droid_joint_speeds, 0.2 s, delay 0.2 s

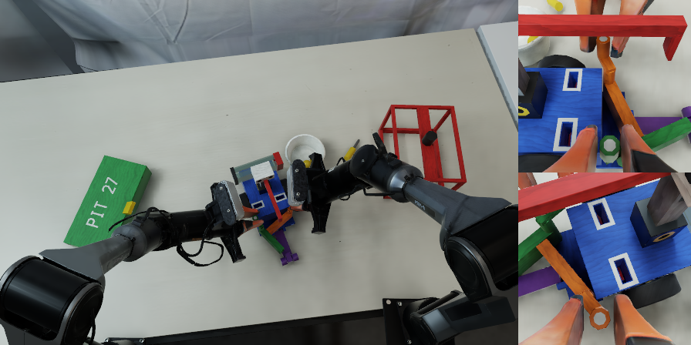R joints 19 98 -46 53 41 -103, 263 -85 81, 7 55 -83, 99 -14 0, 13. L joints -21 103 -35 72 -42 -34, 239 4 80, 17 -80 -58, -98 -21 0, 12. Camera 9 -5 867, 39 -1 -92, -12 -99 -4

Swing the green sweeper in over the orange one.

[0.01, 0.01, -0.01, 0.00, 0.02, 0.01, 0.89, 0.00, 0.00, 0.00, 0.01, 0.00, -0.01, 0.93]
